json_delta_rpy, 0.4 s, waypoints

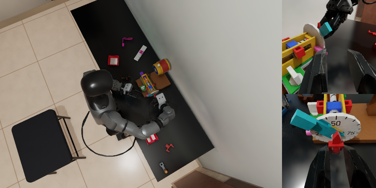R 311 -89 104, -3 82 -57, 100 3 -1, 20. L 219 -32 126, 68 -72 -13, -72 -69 0, 29. Camera 87 -322 1257, 12 25 -96, 90 -44 0

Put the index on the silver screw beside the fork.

{"right": {"position": {"x": -0.6, "y": 10.1, "z": 0.0}, "rotation": {"roll": 0.0, "pitch": -0.1, "yaw": 0.3}, "grip": 0.00}, "left": {"position": {"x": 0.1, "y": 0.0, "z": -0.1}}}
